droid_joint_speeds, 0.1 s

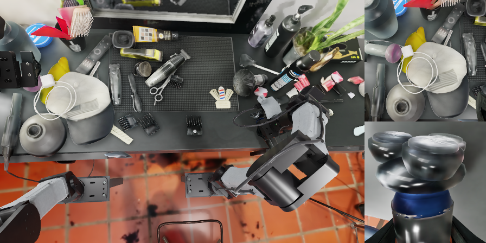R joints -45 92 54 -54 0 -64, 178 -409 49, -2 1 -100, 33 -95 -2, 45. L joints 13 77 99 -84 5 11, 274 278 321, 49 2 -87, 1 -100 -2, 98. Camera 40 -27 814, 22 -11 -97, -3 -99 11

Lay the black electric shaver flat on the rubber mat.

[1.04, -0.38, -0.31, -0.05, 0.05, 1.31, 1.00, 0.00, 0.00, 0.00, 0.00, 0.00, 0.00, 0.00]
